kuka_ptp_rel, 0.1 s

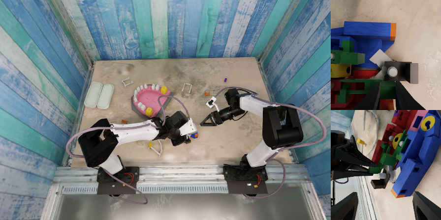R joints 9 94 51 -50 -60 -28, 224 -119 96, -17 85 -49, 49 -36 -79, 59. L joints -60 88 49 -21 5 12, 170 -15 62, 18 -48 -86, -95 -31 -2, 17. Camera -176 59 924, 50 1 -86, -1 -100 -2

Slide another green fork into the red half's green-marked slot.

R: GRIP(59.8)
L: PTP_REL {A1 0.39, A2 0.14, A3 0.15, A4 -0.05, A5 0.17, A6 0.29}
L: GRIP(1.9)
